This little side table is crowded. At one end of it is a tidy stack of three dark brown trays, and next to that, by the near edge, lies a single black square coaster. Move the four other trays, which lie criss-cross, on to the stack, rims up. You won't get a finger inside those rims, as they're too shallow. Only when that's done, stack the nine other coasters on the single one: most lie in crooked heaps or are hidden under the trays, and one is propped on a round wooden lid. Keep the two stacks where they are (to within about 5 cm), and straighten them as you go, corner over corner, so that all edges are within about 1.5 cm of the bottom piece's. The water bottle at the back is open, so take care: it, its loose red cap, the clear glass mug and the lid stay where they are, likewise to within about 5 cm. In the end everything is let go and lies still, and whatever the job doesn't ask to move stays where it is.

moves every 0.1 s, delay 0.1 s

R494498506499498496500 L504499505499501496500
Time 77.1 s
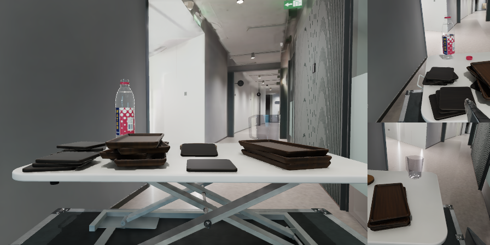C502 R576484323503503600600496498088 L423482326499497600600508501088

R488497513498496493500 L508497509498502493500
R473488529498490483500 L516490520496503483500
R462480541498485476500 L522482529495503476500
R450475552501480469500 L526480538494503469500
R444475557502478466500 L527480543492503465500
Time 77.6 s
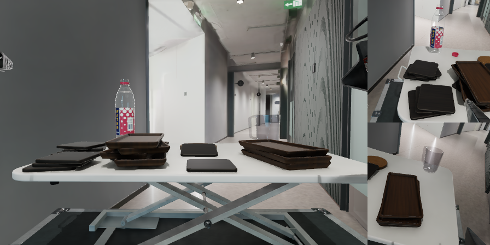C502 R564485335489516598596475515088 L431482334505509599599486496088

R438479558503475464500 L528483546490502464500
R435483557504474464500 L528486547489502464500
R432490554505472464500 L528491547487501465500
R431495552506471464500 L528494548486500465500
R430502549507470465500 L527500548484499467500
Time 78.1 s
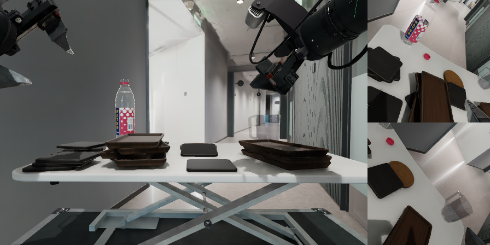C502 R535479363462528588556431545088 L443477357515524596579438503088

R430505547508469465500 L526505549483498468500
R430511543510468466500 L525511549482497469500
R431514540511467467500 L525515548482496470500
R434523535512468470500 L524523546481495472500
R438529531513468472500 L523528545482495473500
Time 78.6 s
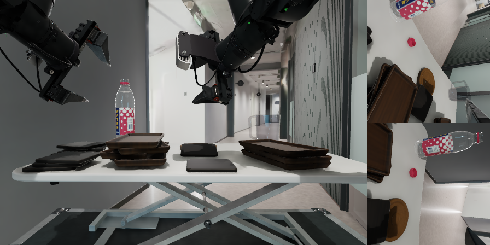C502 R502484387442543569490412546088 L454482381525540588541413527088

R454533521510475479500 L517532533486496480500
R469533511507482485500 L511532522490497486500
R483520500502489492500 L506520508494499493500
R489510492499493496500 L506509501497500497500
R493500491499496499500 L504499499
